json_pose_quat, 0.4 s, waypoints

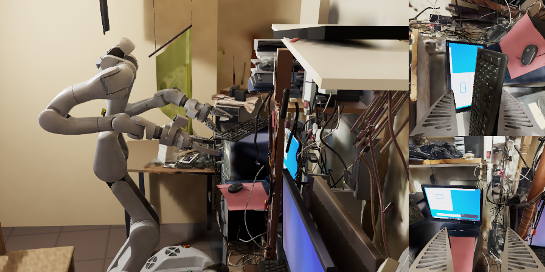R 365 -255 330, 95 2 -32, 2 -100 0, 119. L 482 91 308, 80 -46 -40, -35 20 -92, 99. Camera 116 -1756 938, 13 93 -34, 99 -14 0
{"right": {"position": [0.365, -0.255, 0.330], "rotation": [0.005, -0.814, -0.008, -0.581], "gripper": 0.119}, "left": {"position": [0.482, 0.091, 0.308], "rotation": [0.274, -0.420, 0.723, -0.476], "gripper": 0.099}}

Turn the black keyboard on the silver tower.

{"left": {"position": [0.466, 0.084, 0.285], "rotation": [0.228, -0.318, 0.724, -0.568], "gripper": 0.100}}
